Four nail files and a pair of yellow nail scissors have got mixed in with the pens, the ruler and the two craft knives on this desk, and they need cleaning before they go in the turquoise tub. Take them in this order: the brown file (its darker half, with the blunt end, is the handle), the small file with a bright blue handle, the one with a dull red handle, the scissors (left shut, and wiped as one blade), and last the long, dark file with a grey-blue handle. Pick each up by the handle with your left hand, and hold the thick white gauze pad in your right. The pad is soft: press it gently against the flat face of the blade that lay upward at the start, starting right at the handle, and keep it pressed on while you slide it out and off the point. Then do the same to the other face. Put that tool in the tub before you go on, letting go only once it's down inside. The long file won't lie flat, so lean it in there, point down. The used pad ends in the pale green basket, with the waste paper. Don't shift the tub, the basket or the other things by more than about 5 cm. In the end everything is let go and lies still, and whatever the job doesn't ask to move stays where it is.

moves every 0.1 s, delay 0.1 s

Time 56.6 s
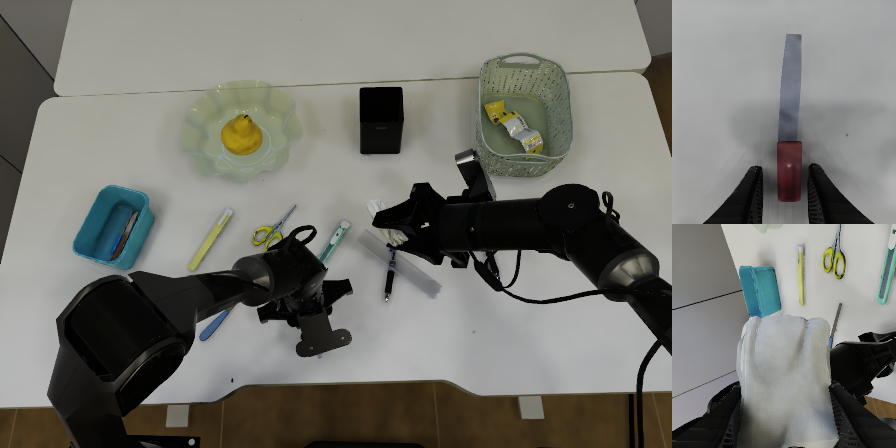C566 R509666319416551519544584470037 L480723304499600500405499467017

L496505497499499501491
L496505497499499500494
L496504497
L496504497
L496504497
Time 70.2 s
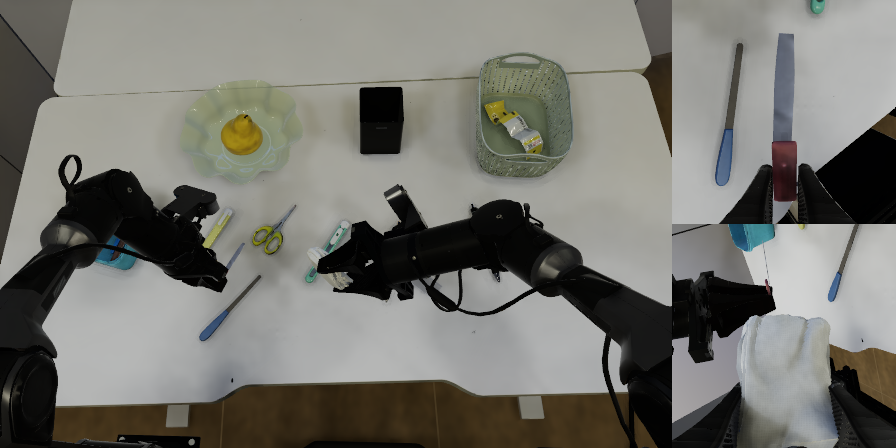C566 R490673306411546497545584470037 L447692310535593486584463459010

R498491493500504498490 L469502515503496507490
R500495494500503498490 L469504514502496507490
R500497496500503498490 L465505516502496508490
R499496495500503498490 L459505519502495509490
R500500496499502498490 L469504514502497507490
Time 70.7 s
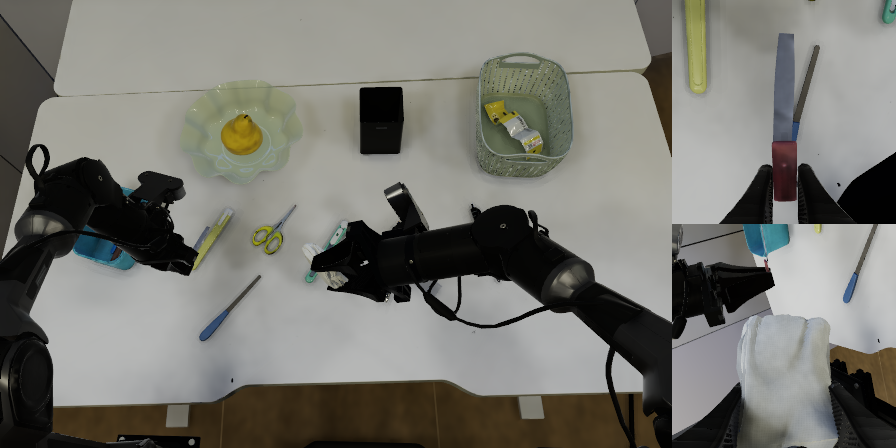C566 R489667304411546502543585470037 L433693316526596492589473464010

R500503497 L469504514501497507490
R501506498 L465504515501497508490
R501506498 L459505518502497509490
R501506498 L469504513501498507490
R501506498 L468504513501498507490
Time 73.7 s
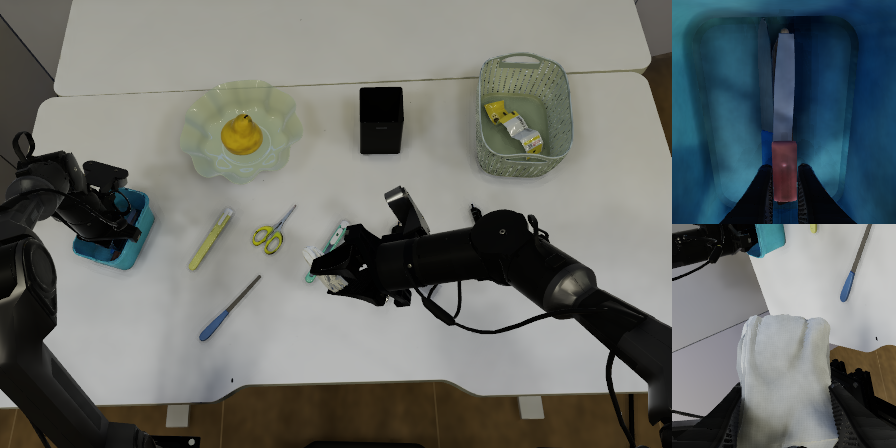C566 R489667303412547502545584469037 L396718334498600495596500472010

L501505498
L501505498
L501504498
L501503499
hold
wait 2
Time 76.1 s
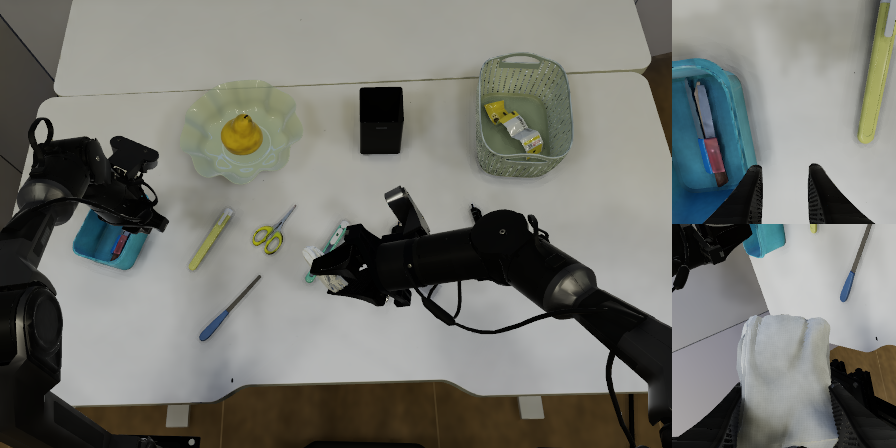C566 R489667303412547502545584469037 L418700336501599510591503458021

L544506507508506496500
L544507507508506496500
L543507507508505496500
L543508507508505496500
L544509507507505495500
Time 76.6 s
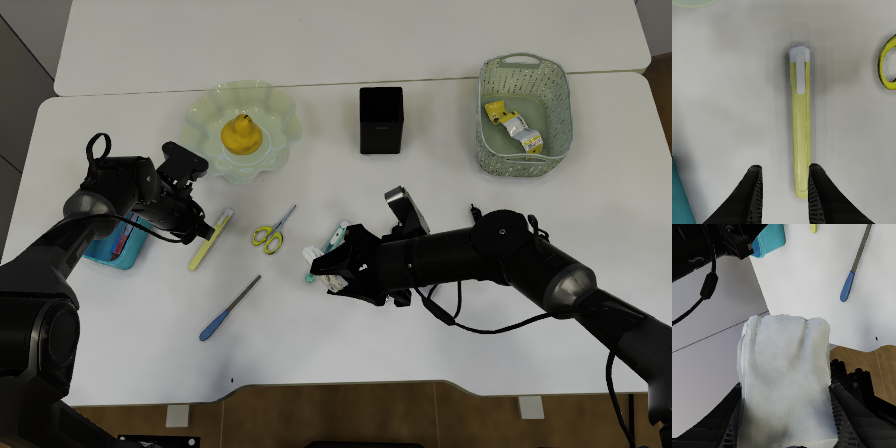C566 R489667303412547502545584469037 L436704338507598519586504449021

L543510507506505495500
L540512505505504495500
L535513504504503496500
L529511503504502496500
L523509503503501497500
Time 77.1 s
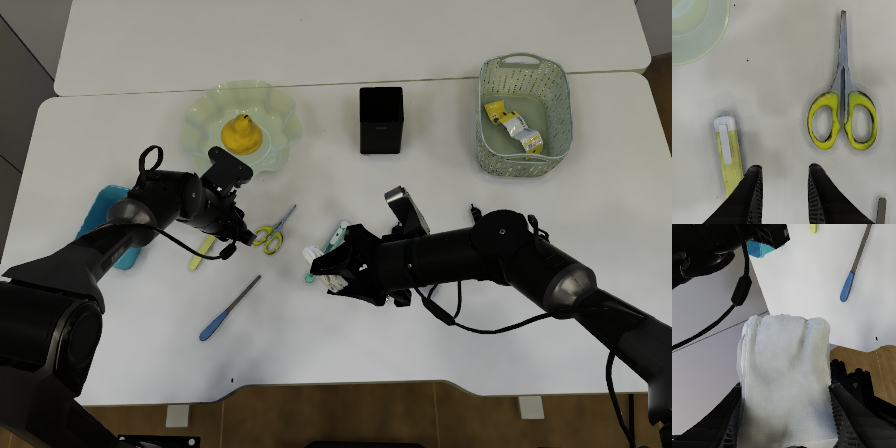C566 R489667303412547502545584469037 L451708339513596525582504443021

L515506502
L513505501501500498500
L511505501
L511505501501500498500
L511505502
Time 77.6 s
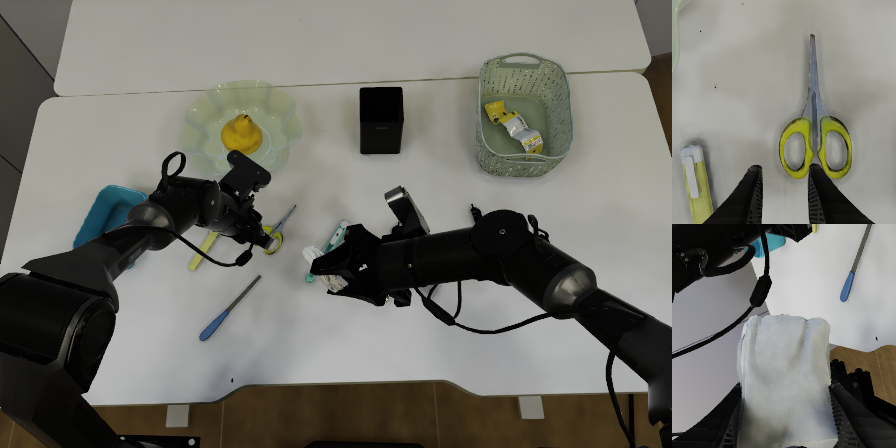C566 R489667303412547502545584469037 L457711340515595527581504442021

L510504502501500498500
L510504502
L510503502502500498500
L508501502
L505500502
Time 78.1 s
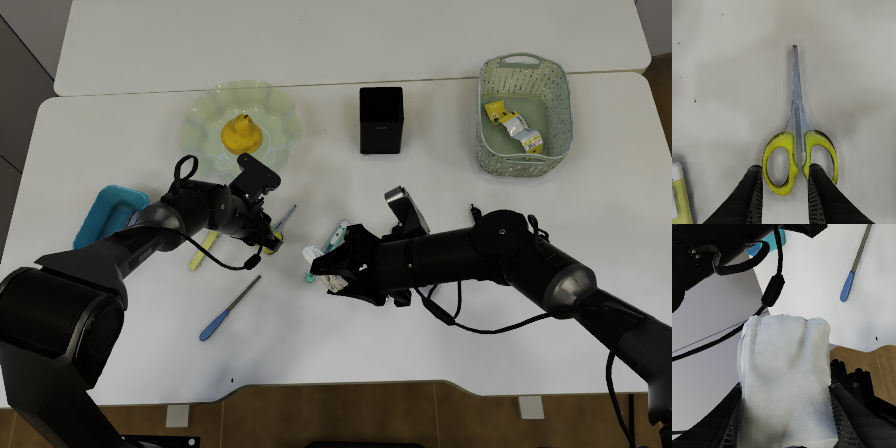C566 R489667303412547502545584469037 L460712340516595528580504440021

L502501501
hold
hold
hold
hold
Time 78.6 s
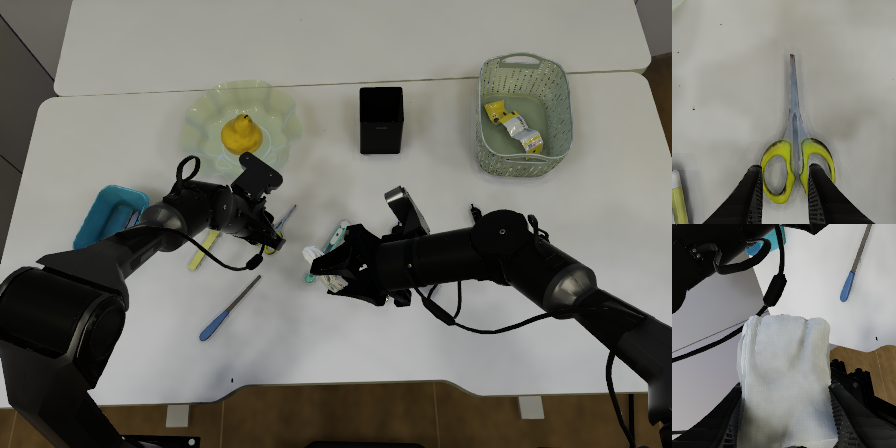C566 R489667303412547502545584469037 L461712341517594529581503441021

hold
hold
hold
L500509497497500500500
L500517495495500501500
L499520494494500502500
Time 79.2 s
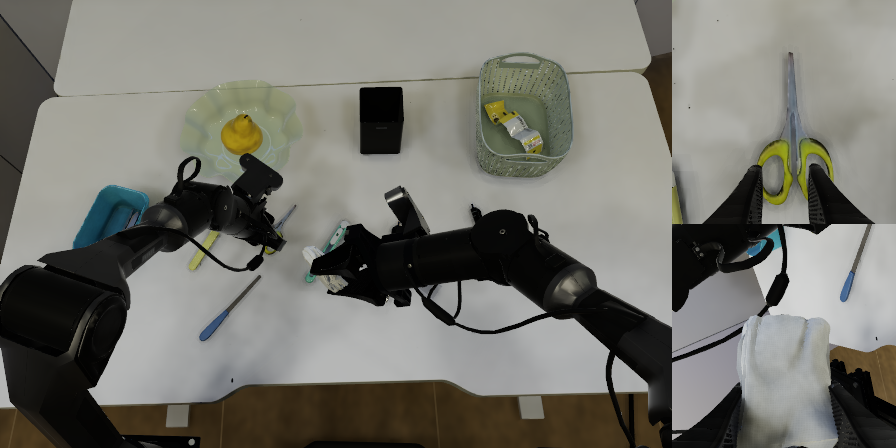C566 R489667303412547502545584469037 L461715340517595526581502442021

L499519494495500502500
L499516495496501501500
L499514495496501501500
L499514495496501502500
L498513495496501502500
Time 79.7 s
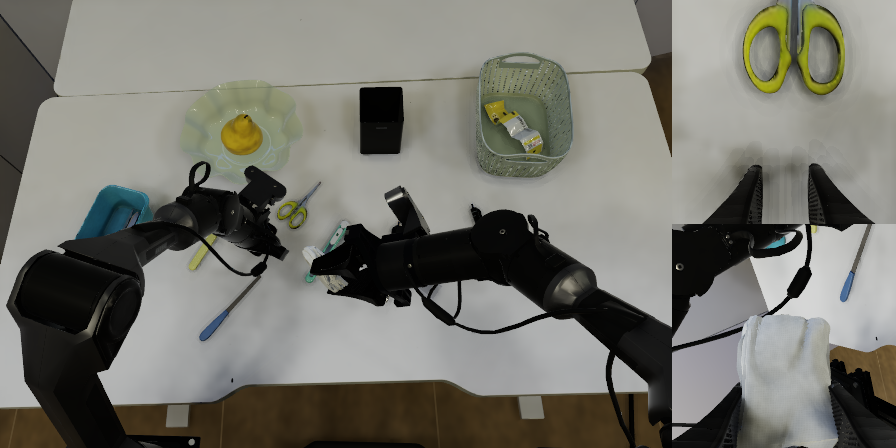C566 R489667303412547502545584469037 L460722337515597520581499442021

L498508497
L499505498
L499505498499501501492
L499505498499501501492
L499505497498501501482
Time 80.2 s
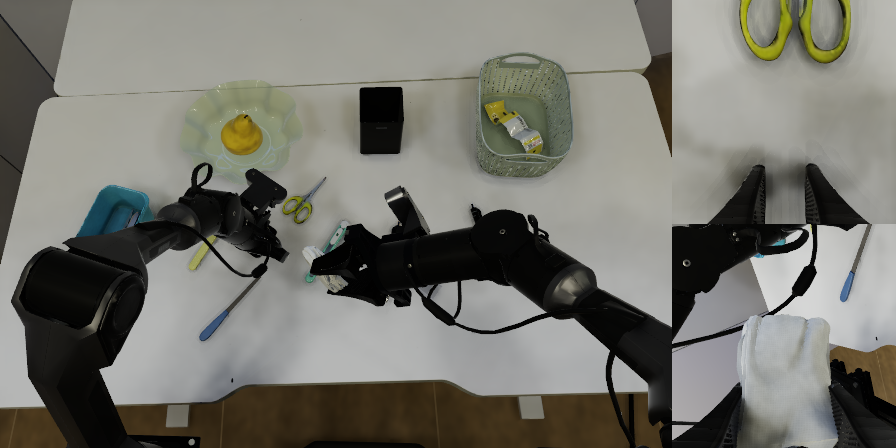C566 R489667303412547502545584469037 L460722337515597520582499442014

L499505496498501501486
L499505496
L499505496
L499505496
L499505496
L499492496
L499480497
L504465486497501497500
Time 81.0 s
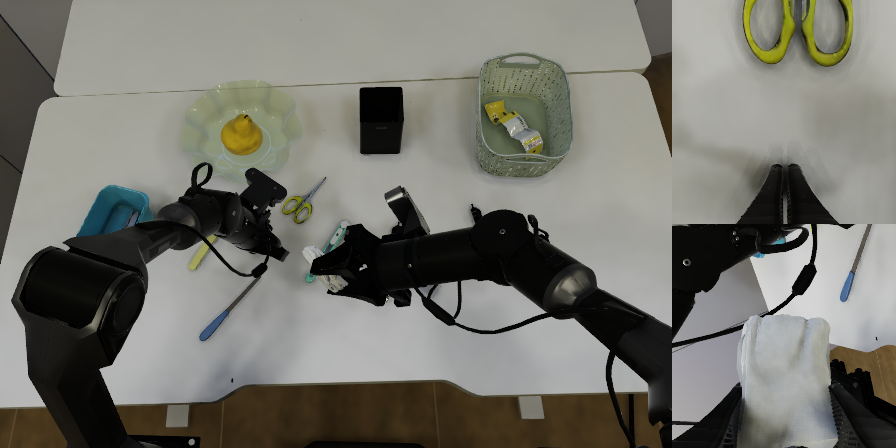C566 R489667303412547502545584469037 L460722336515597518582498442000

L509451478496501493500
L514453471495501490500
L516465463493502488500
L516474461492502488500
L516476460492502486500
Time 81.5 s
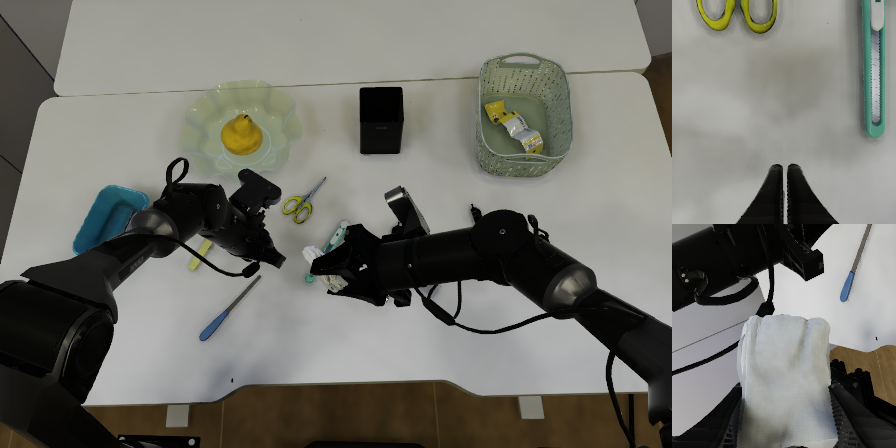C566 R489667303412547502545584469037 L464708325525596508580484442000

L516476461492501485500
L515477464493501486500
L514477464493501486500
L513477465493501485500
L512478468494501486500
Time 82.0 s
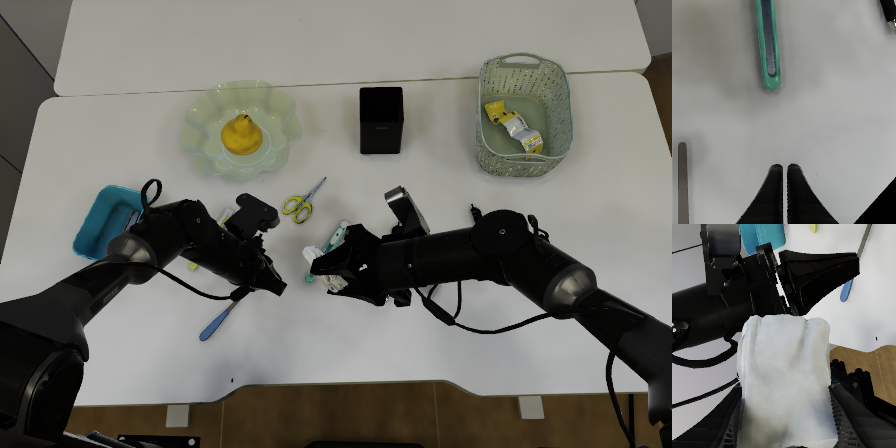C566 R489667303412547502545584469037 L470701309542591497575463445000

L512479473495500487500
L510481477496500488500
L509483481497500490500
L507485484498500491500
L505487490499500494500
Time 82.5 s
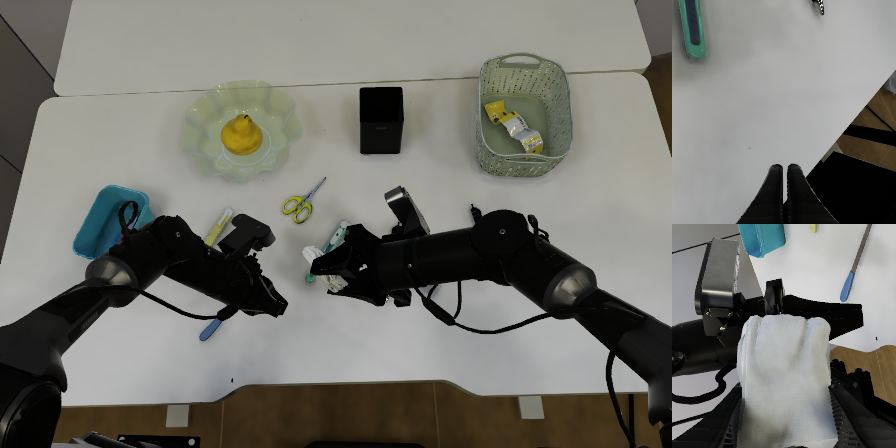C566 R489667303412547502545584469037 L473696300554584490569449448000

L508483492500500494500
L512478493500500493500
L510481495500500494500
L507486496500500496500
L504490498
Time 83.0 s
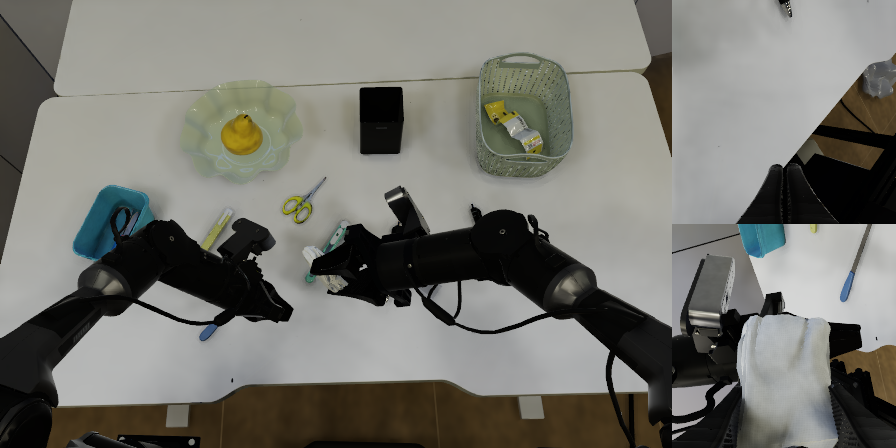C566 R489667303412547502545584469037 L476693297558580489566445450000

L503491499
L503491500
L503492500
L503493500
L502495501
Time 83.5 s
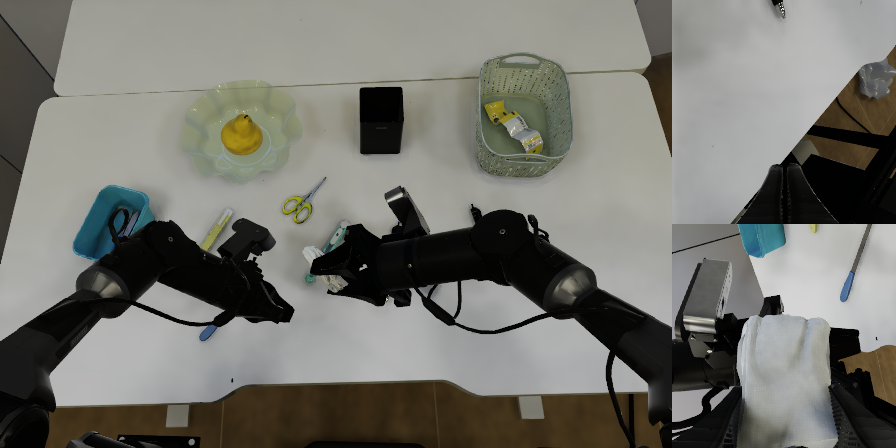C566 R489667303412547502545584469037 L476691297559580489566444450000

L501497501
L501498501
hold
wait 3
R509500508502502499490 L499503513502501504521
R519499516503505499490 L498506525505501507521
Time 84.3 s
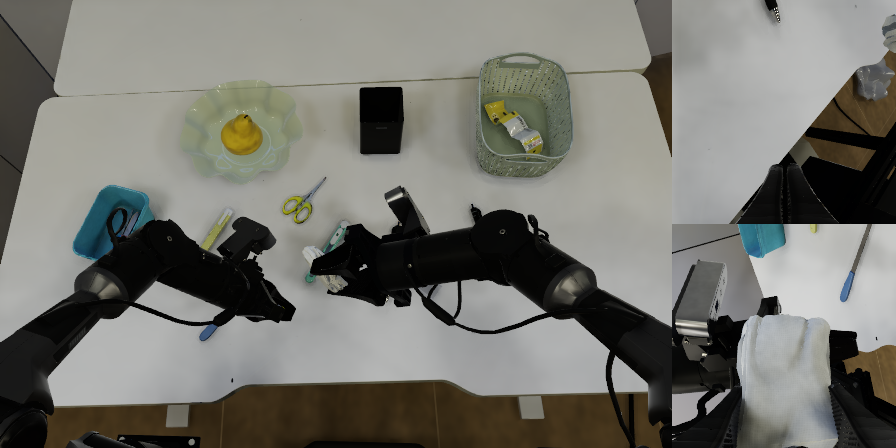C566 R490667303412548502545584469037 L477690298560580490565445449006

R526499521504506498490 L496511536507501511514
R529499524504506498490 L493516542509500513500
R529499523504506498490 L492517545509500514500
R526499519504504498490 L492518546510500513500
R523499516504503499490 L493519546510500513500
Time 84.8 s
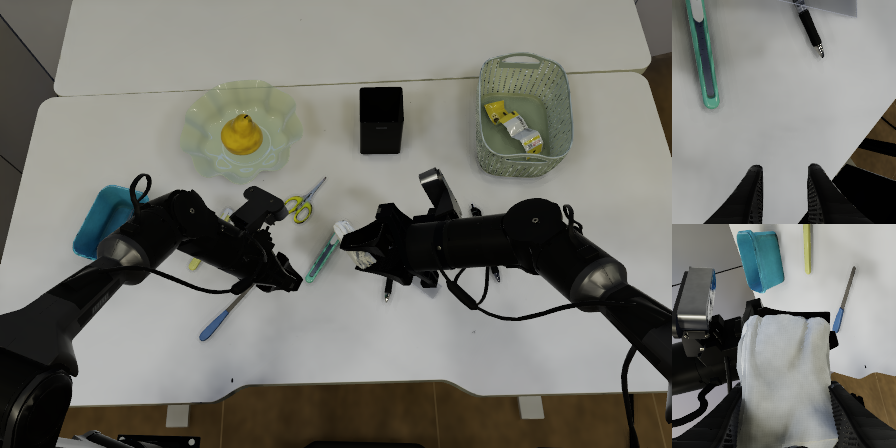C566 R501667313414550514544584469037 L476693313548588498571460442020

R522498515503503499490 L493519546510499513500
R515499509 L494515532507499509500
R511499506502501499490 L494515532507499509500
R509499505 L494517536507500509500
R510499506502501499490 L494520543509499510500
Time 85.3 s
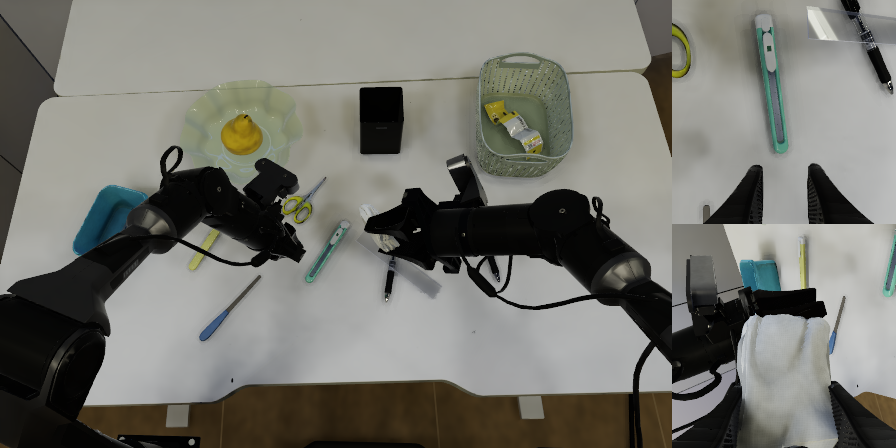C566 R507667318416550518544585469037 L475699328537593507575475439020

R507499504 L495515532507499508500
R504498502 L495516532507499508500
R502499501 L495517534508500508500
R502499501 L495518538509500508500
L495515528507500506500
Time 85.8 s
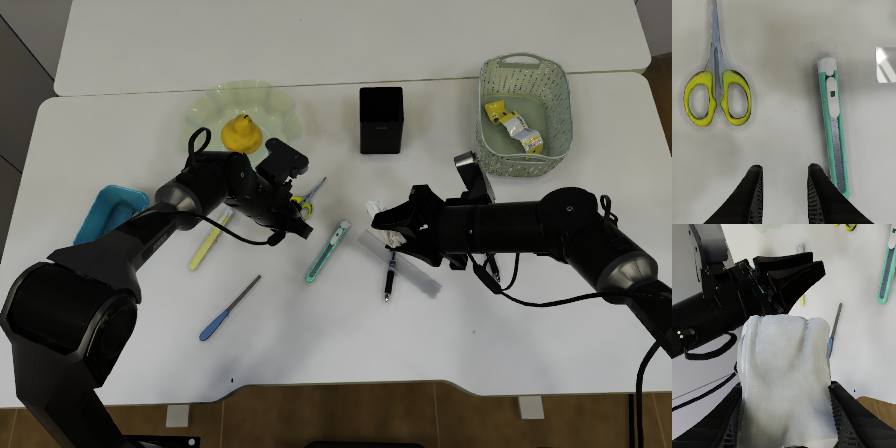C566 R509666319416551520544584469037 L474705341527595516578488438020

L496513524506500505500
L497512522505500505500
L497511522505499505500
L497510519505500504500
L497509516505500503500
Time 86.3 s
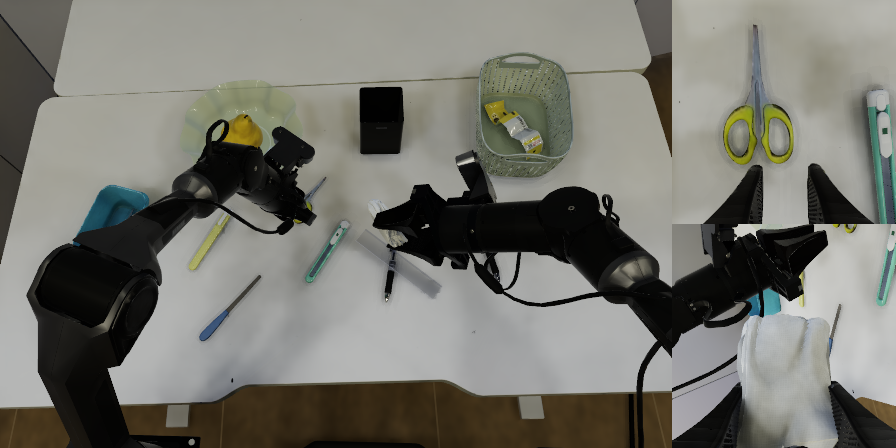C566 R509666319416551520544585470037 L474709348522595521578496438020

L497508514504500503500
L498507514504500503500
L498507514504500503500
L498507513504500502500
L498507511503500502500
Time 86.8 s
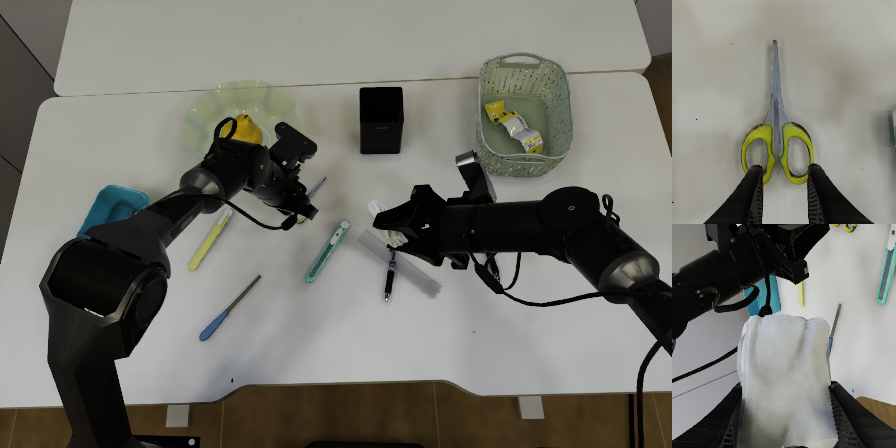C566 R509666319416551520544585470037 L473711352519595524579499438020

L498505508503500502500
L498504507
L498503506
L498503505
L499503505
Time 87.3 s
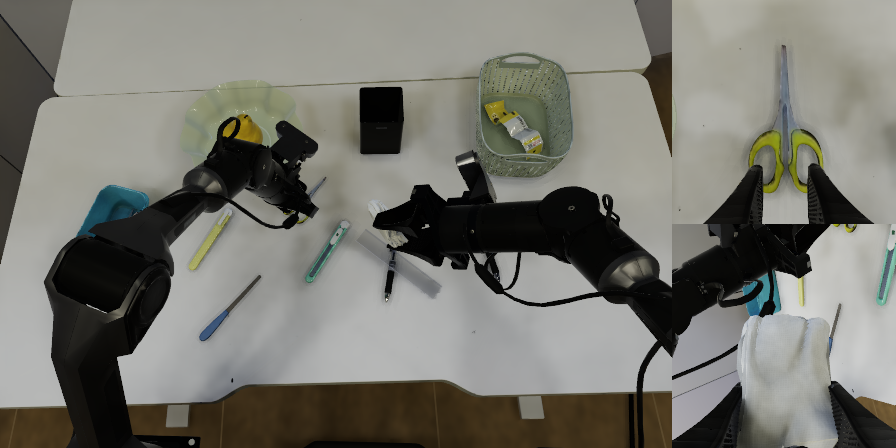C566 R509666319416551520544585470037 L473711353519595525579501438020

L499503505
L499502504
L499501502
hold
hold
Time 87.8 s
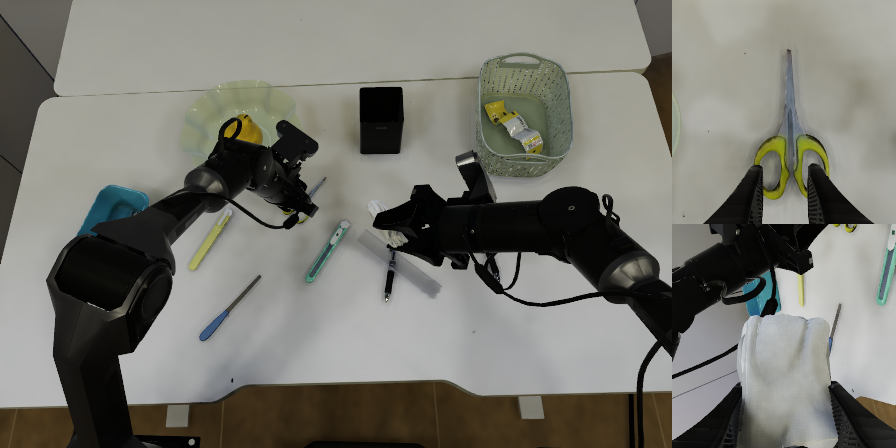C566 R509666319416551520544585470037 L473712354518595526579502438020

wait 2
L499509498498501500500
L499517496496501501500
L498521495495501502500
L498520495495501502500
L498516496496501501500
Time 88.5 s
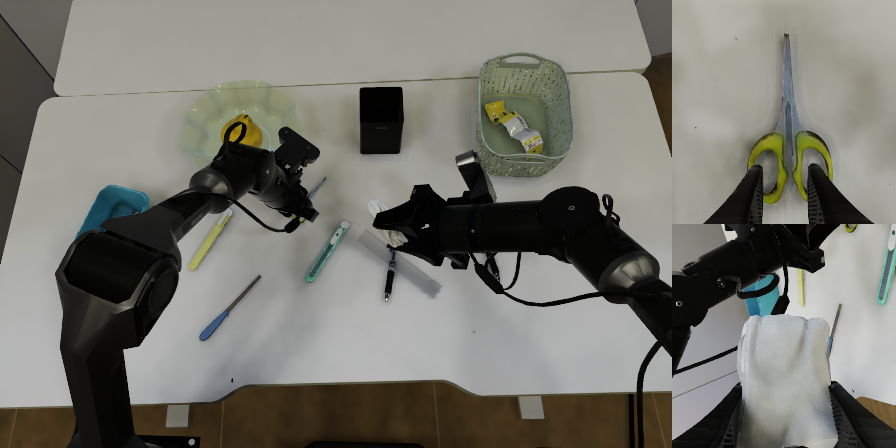C566 R509666319416551520544585470037 L473718353516596522578501438020

L498515495496501501500
L498514495496501501500
L498514495496500501500
L498509496
L499505497
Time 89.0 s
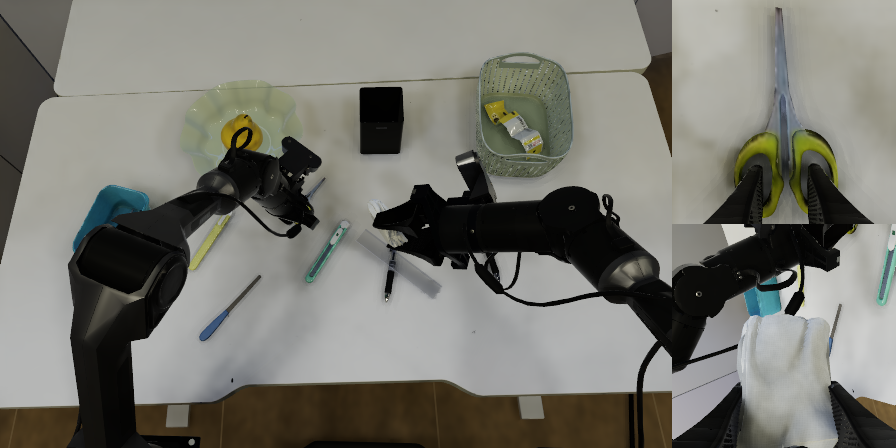C566 R509666319416551520544585470037 L472722352515597519578500437020

L498505497498500500493
L498505497498500500493
L498505496498500500482
L498505496498500500483
L498505497498500500484
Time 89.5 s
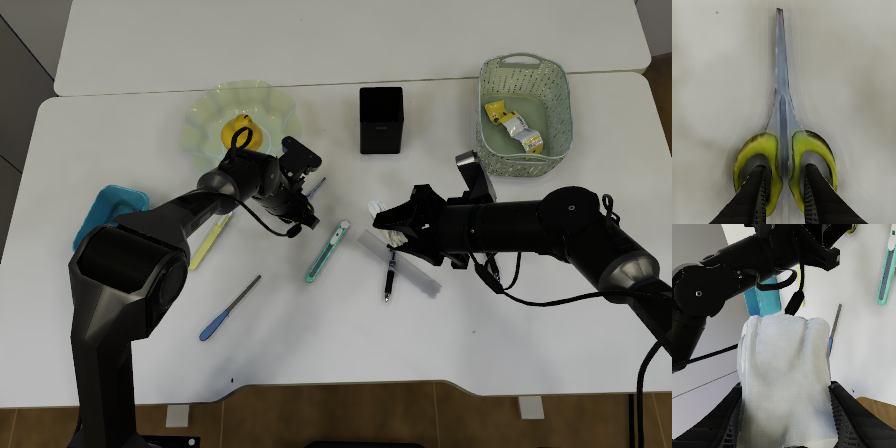C566 R509666319416551520544585470037 L472722352515597519578500437016

L498505497498500500484
L498505497498500500484
L499491497
L499477497
L500468487497500498490
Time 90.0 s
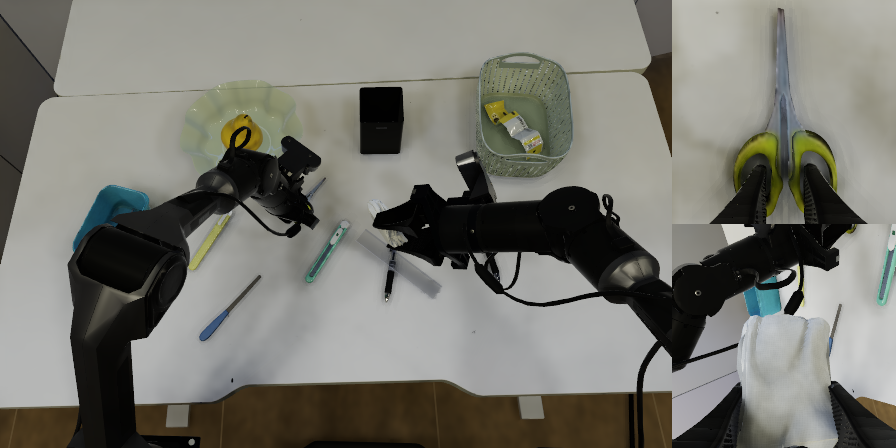C566 R509666319416551520544585470037 L472722351515597517578499437016

L502459479496500495490
L504456474497500493490
L504463467495500491490
L504470461493500491490
L504474458492500490490
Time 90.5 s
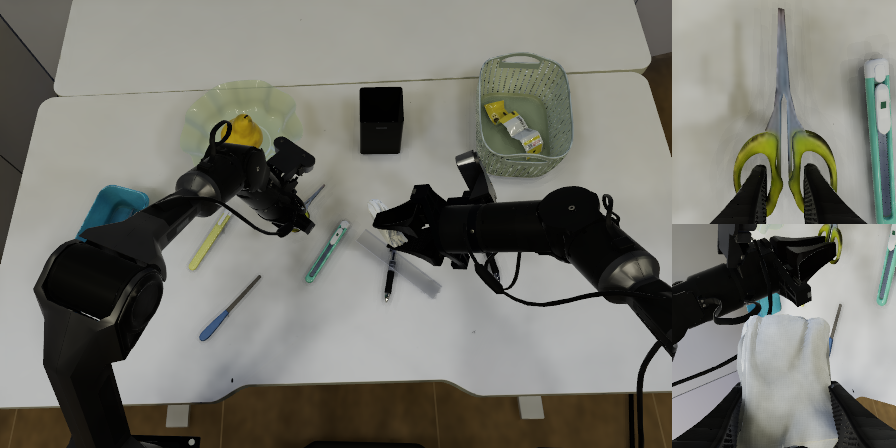C566 R509666319416551520544585470037 L473710340523597509577487438016

L504479470495500492490
R494500495499498501490 L504479470496500492490
R487501490498497501490 L504478467495500491490
R482501486498496501490 L504476460494500489490
R484501488498497501490 L504480470496500491490
